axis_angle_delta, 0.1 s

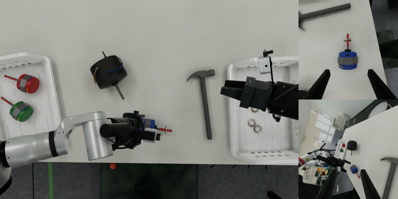R 346 -219 281, 22 90 -37, 37 -43 -82, 55. L 201 41 102, -5 -42 -91, -99 12 0, 89. Camera 303 -3 896, 1 1 -100, 2 -100 -1

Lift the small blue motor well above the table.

right position: 0.0 0.0 0.0; gripper: 5.6
left position: 0.1 -0.4 -1.0; rotation: -0.61 -0.37 0.70 0.1; gripper: 8.9
